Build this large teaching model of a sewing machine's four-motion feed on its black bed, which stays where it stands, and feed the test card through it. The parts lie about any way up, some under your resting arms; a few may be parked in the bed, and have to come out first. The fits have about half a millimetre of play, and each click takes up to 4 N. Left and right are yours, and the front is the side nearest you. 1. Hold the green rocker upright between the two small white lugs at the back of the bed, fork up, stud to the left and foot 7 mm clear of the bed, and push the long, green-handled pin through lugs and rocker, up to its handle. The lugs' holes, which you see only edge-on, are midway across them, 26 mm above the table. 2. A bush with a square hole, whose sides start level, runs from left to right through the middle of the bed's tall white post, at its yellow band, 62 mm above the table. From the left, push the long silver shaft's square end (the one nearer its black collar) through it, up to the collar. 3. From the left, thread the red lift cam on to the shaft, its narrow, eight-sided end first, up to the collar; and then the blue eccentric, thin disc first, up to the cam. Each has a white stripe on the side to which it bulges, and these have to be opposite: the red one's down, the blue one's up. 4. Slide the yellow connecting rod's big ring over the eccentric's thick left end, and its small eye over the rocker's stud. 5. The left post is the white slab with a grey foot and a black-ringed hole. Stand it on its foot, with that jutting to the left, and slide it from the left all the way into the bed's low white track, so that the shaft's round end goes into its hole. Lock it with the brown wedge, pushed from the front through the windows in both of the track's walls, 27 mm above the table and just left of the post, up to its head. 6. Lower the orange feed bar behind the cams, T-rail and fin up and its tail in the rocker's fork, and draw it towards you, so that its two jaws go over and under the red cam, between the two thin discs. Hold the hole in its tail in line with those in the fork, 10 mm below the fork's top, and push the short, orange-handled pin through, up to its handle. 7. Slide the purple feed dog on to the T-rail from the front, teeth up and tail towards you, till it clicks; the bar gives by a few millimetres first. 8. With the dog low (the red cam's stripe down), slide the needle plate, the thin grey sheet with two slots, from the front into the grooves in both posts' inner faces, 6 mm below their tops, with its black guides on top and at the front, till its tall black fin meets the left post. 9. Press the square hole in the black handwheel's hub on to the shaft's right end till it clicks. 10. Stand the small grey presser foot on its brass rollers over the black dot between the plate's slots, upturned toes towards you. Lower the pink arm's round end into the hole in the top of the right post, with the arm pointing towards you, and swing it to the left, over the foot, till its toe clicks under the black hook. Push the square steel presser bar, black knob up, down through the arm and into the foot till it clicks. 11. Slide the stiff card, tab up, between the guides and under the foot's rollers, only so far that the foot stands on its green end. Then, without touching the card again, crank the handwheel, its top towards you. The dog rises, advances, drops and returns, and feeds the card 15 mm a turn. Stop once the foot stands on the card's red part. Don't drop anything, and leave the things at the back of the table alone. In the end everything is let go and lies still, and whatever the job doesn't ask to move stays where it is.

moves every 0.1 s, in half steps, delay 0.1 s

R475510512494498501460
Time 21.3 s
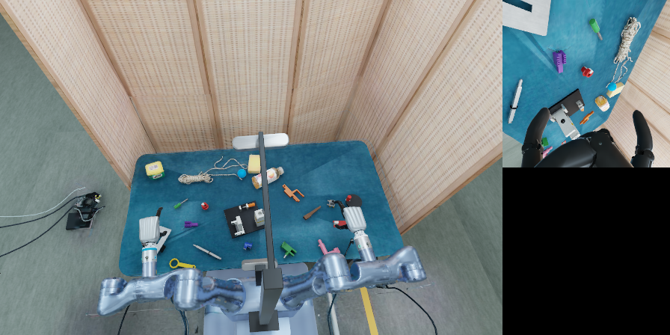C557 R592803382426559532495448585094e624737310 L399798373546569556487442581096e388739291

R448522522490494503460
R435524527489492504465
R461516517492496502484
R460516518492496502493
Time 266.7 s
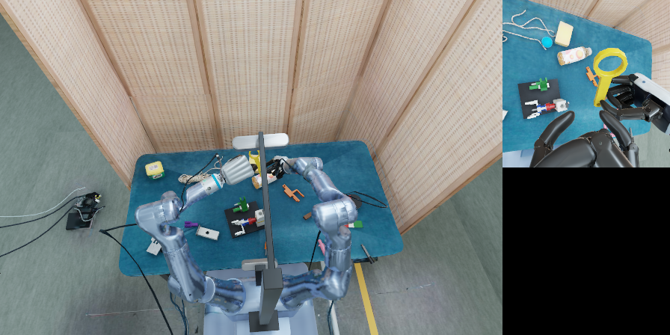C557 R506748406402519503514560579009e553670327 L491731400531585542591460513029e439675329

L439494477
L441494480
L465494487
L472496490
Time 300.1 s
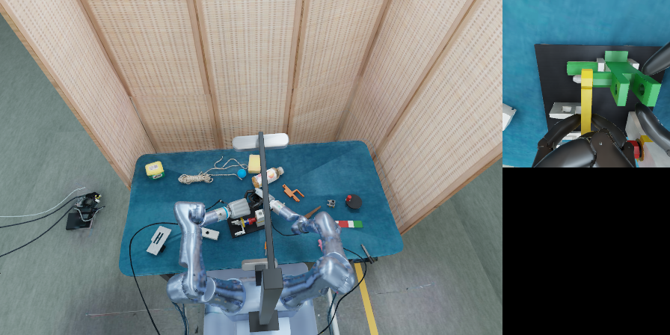C557 R489830411405500470470500595028e571764353 L482835397502600491595501532021e446735357

L496502500
L496502500
L496500500
L496502497
L496502500
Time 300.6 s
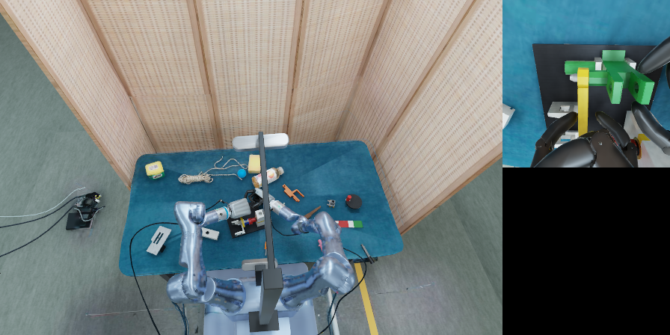C557 R489830411405500470470500595028e571764353 L482835397502600491595501532022e446735357

hold
hold
L496502497
L496502497
L497500499
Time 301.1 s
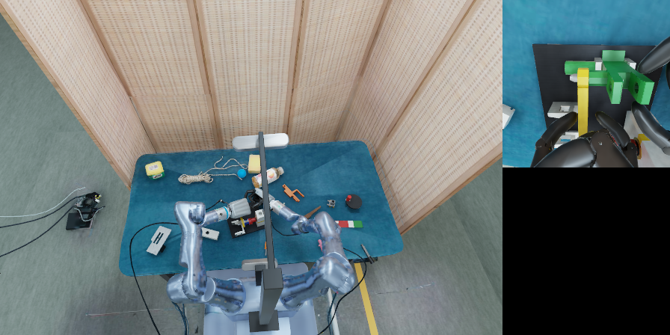C557 R489830411405500470470500595028e571764353 L482835397502600491595501532022e446735357

L496500500
hold
L497500502
hold
L497500502
hold
L496500500
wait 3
R528500510 L497474502500500500532
R556500519 L498444505500500500532
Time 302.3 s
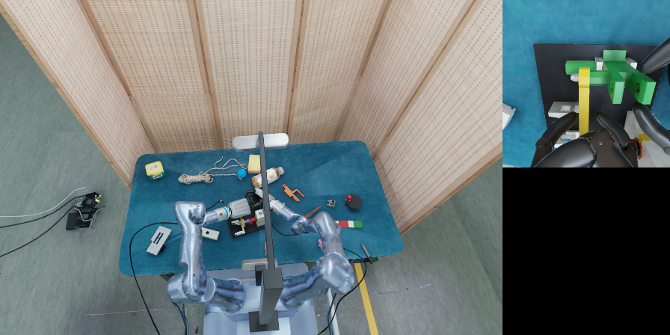C557 R490830411405499470470500595028e572763353 L481834397501600490595502532029e446733357

R575498516506502494500 L493428504502494499518
R572492499509504491500 L485432494503488501505
R568490494508506493500 L482442492501486502500
R568482494510510492500 L481460490502482499500
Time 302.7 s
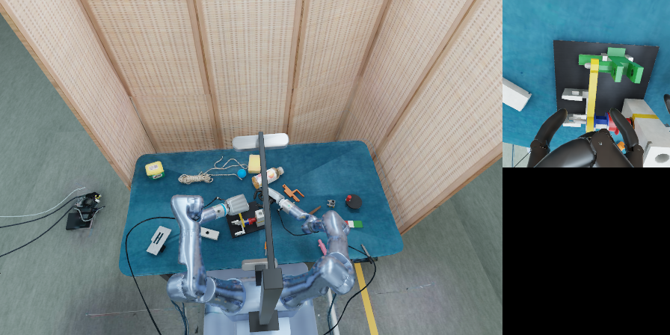C557 R505829412404505472472497596028e582760352 L478821396501600491592502538051e446721357

R566480484512510489500 L472476486503478501500
R569476480510512490500 L470486478500474500500
R550482491506508494500 L483490489502482499500
R547484490506508494500 L484496488502484499500
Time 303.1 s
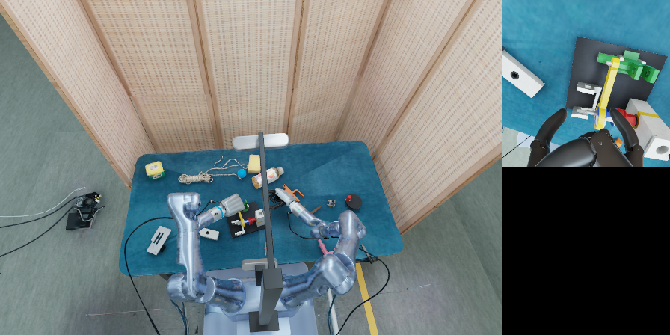C557 R516826409404514478476492597029e593755349 L473817393501600493586503550051e444716357

R557482482512508489500 L476500486503480501500
R569478480512512489500 L470504480500474500500
R549486489508508493500 L483504486499482498500
R547488485508506493500 L482506487500484500500
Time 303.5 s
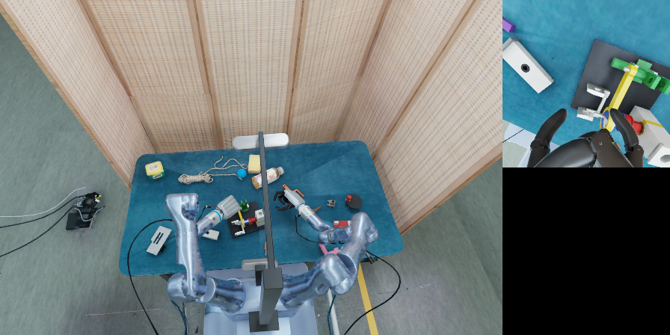C557 R528822405404523485482486597029e602751344 L468818390502600494578502563051e442718357

R556484478512508489500 L475508489503480501500
R570480477511510487500 L470510483502476499500e479528500
R547486485507508492500 L482506487502484499500e484518500
R547486485509508491500 L481508490500482500500
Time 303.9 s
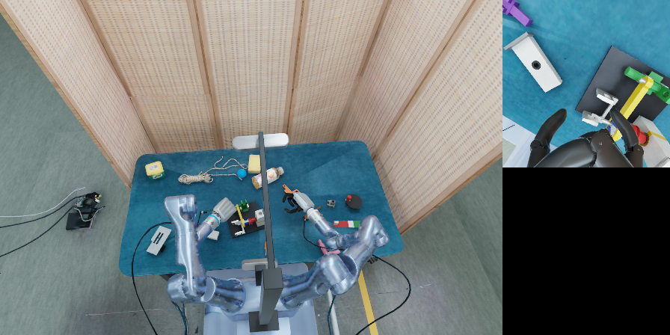C557 R537819402405531491484480597029e608747340 L463819388502600496569502572051e441721357

R555484479510508490500 L477510488501478502500
R570482477512510489500 L471514484501476502500
R546488484509506491500 L483510489502484499500
R545488482509506491500 L482510487502484499500
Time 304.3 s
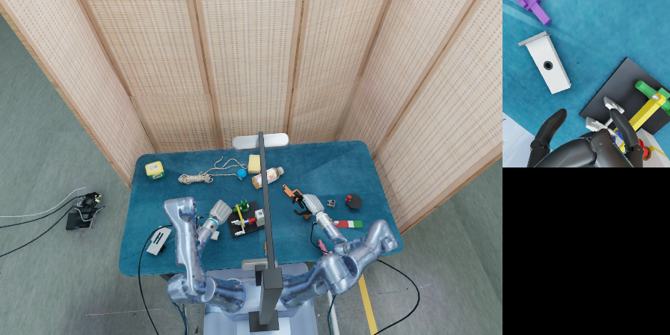C557 R549816398408539500488474596029e614744334 L458821386501600497558502582051e439727357

R555482479510506490500 L476514486503480501500
R569482476511510487500 L471518482501476502500
R544488485509506491500 L483512489500484500500
R543488483510506492500 L482520485500484500500
